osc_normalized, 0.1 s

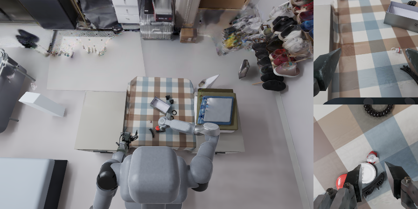R 390 -91 64, 15 -7 -99, -39 -92 1, 35. L 311 201 230, 82 -15 -55, -17 -99 1, 88. Camera 63 1 1528, 34 0 -94, 3 -100 1

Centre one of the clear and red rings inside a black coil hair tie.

[-0.002, 0.004, -0.017, 0.008, 0.010, 0.009, 0.18, 0.000, 0.000, 0.000, 0.000, 0.000, 0.000, -1.00]
